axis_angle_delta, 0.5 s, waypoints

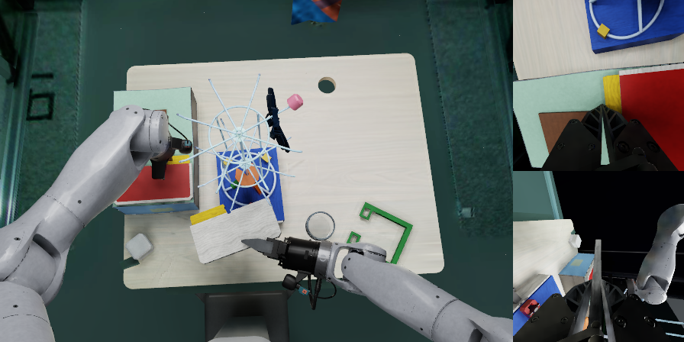R 228 -22 186, 28 94 -17, 5 16 99, 12. L 452 159 123, 12 -4 -99, -99 9 -13, 0. Camera 149 -38 1163, 23 -1 -97, -5 -100 0

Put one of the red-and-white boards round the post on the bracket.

right position: -0.4 -0.8 0.4; rotation: 0.18 -0.19 0.96 0.5; gripper: 0.0
left position: 0.0 0.0 0.0
